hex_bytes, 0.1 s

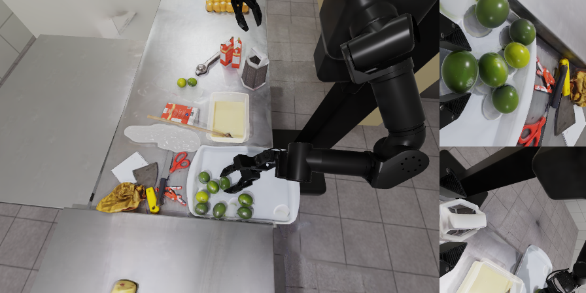R 143 581 875, 41 64 -65, -85 1 -53, 62. L 14 832 235, -68 71 -18, -25 0 97, 59. Camera 857, -1 90 44, 100 1 0

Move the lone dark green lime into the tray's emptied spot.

800800800800800800674800800800800800800541
